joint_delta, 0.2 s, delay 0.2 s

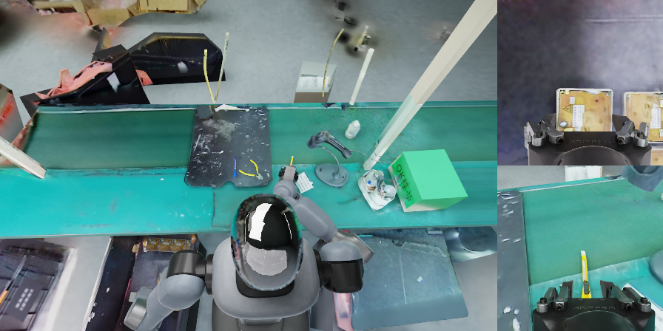R joints -45 63 -9 109 71 -26 77, 537 -189 45, 71 -23 -67, -32 -95 -1, 40. L joints -103 57 163 -31 -110 18 -11, -8 565 -427, 1 10 -99, 99 -13 0, 80. Camera -97 29 1230, 49 -1 -87, -5 -100 -2

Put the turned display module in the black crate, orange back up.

R501497497500501500500501 L443531479608556517551488
